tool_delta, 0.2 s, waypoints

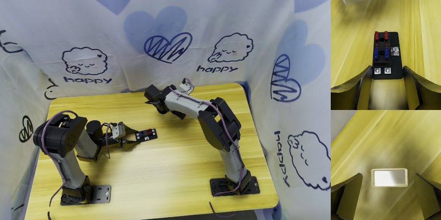R 64 820 465, 51 64 57, 72 4 -69, 86. L -142 852 314, 96 15 24, 24 2 -97, 50. Camera 870, -1 88 47, 100 1 0

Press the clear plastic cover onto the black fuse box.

R487502513499501496501 L496499497502497498458
